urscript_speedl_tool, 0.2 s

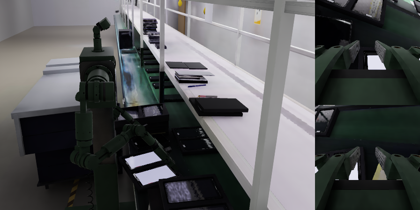R 96 930 1549, 54 78 32, 32 16 -93, 42. L -26 988 1974, 67 74 11, 35 -19 -92, 41. Camera 1087, 0 34 94, 100 0 0

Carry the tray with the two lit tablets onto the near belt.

speedl(in_tool([-0.121, -0.051, 0.068, 0.17, 0.15, -0.06]), a=5) # right
rq_move(128) # right
speedl(in_tool([-0.175, -0.019, -0.112, 0.01, 0.07, -0.09]), a=5) # left
rq_move(126) # left
